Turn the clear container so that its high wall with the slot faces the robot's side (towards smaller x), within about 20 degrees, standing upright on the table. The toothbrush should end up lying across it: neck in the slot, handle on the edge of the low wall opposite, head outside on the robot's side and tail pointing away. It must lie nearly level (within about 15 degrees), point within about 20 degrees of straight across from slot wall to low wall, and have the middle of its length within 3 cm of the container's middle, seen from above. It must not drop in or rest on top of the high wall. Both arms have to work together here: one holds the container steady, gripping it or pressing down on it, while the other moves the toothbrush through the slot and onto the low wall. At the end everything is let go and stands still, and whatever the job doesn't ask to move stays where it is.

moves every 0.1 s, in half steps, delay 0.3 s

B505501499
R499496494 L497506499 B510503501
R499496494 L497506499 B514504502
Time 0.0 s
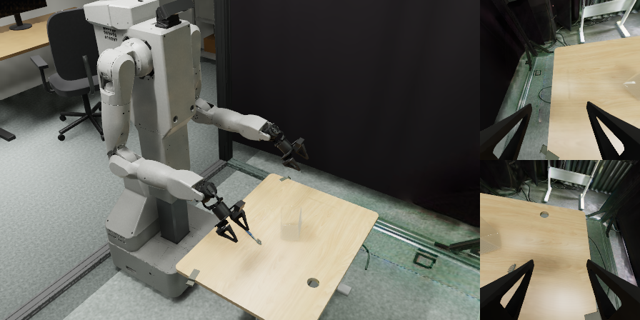C535 R507797544565560454451486414089e380767628 L581797665572560466447516417090e448767738 E500562

R498496497 B518505502
R498498497 B519505502
B519505502
B520506502
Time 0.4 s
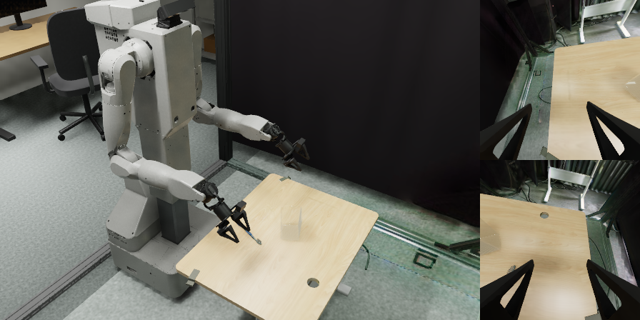C535 R509797543565560454451486414089e383767627 L583797664572560466447516417090e451767737 E500562

B519506503
B520506503
B520506503
B520506503
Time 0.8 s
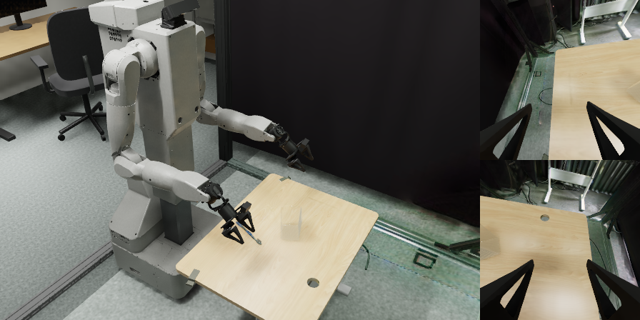C535 R514797542565560454451486414089e387767626 L587797663572560466447516417090e454767736 E500562

B520506503
B519506503
B519506503
B519506503
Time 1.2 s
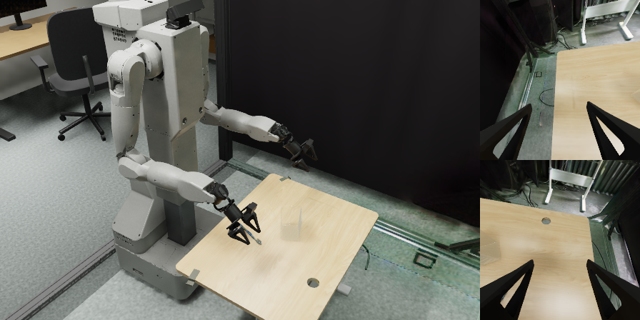C535 R519797541566560454452486413089e392767624 L592797662572560467448516416090e459767735 E500562

B519506502
B520506502
B520505503
B520505503
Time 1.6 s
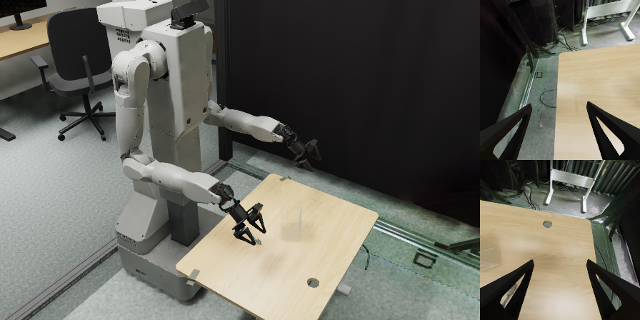C535 R525797540566560455452486413089e397767623 L597797662573560467448516416090e463767734 E500562

B520505503
B519506503
B519506503
B519506503
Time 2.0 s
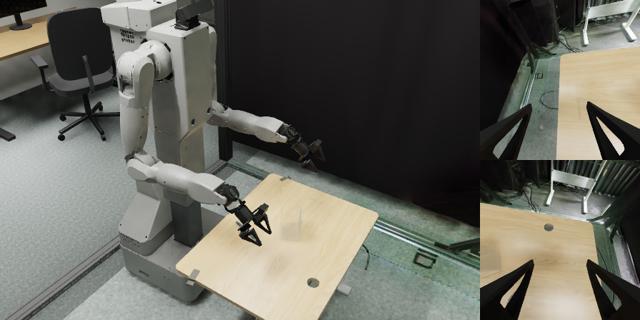C535 R530797539566560455453486413089e402767621 L602797661573560467449516416090e467767733 E500562

B519506502
B520506502
B520506503
B520506503
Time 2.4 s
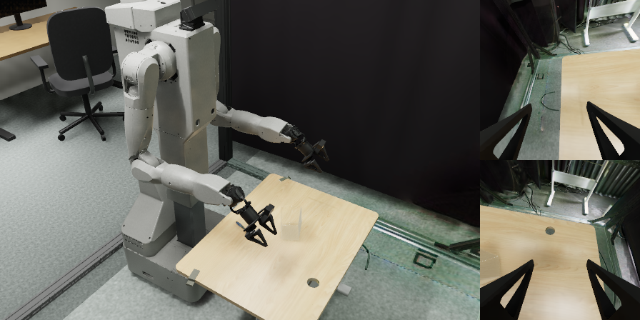C535 R536797538566560455453486413089e407767619 L607797661573560468449516415090e472767731 E500562

B520506503
B519506503
B519506503
B519506503
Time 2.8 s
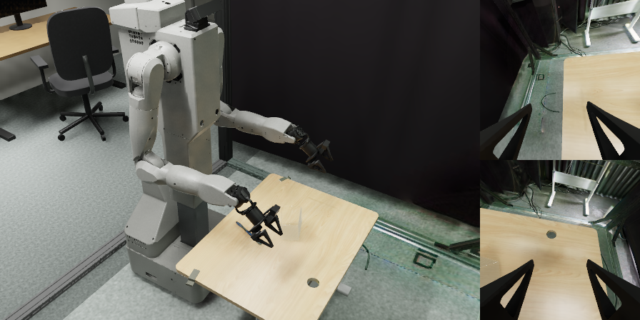C535 R541797537567560456454486412089e412767618 L611797661573560468450516415090e476767730 E500562

B519506502
B520505502
B520505503
B520505503
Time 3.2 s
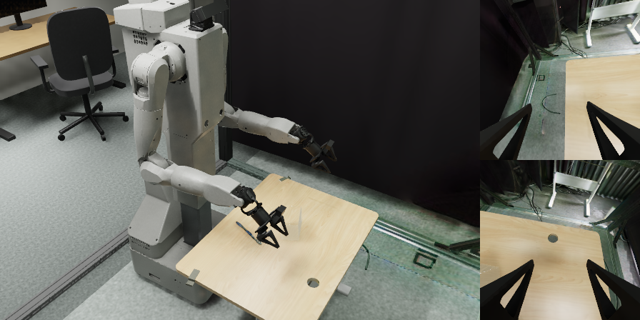C535 R546797537567560456454486412089e417767617 L616797660573560469450516415090e480767729 E500562

B520506503
B519506503
B519506503
B519506503
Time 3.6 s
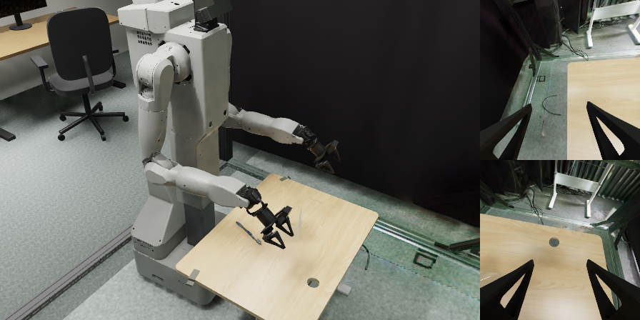C535 R552797536567560456455486412089e422767615 L621797660573560469451516415090e485767728 E500562

B519506503
B520506502
B520506502
B520506503
